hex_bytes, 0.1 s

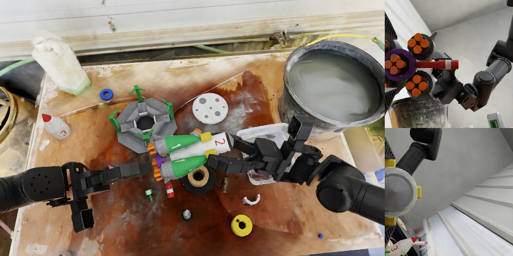R 36 565 219, -98 -18 6, -5 54 84, 74. L -123 606 186, 93 -31 19, 25 92 29, 59. Camera 761, 0 90 44, 100 0 0

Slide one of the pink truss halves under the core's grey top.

8488248737DB74C7B9B2E7E87317EC8927E77C5733
